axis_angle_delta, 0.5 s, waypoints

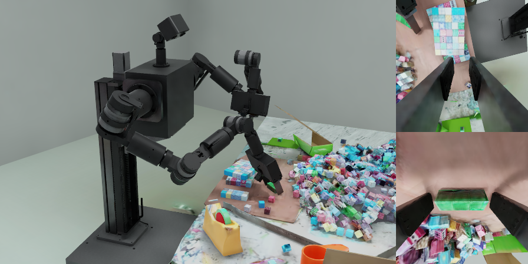R 547 -19 18, 31 30 -90, -69 72 0, 83. L 384 163 171, -6 -24 -97, -97 25 0, 20. Base. Head -3 56. Camera 831 -1688 853, -32 88 -34, 94 34 0

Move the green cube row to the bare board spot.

right position: -1.1 -1.7 6.8; rotation: -0.04 -0.50 0.86 0.3; gripper: 8.3
left position: 0.0 0.0 0.0; gripper: 2.0
base: 0.0 0.0 0.0
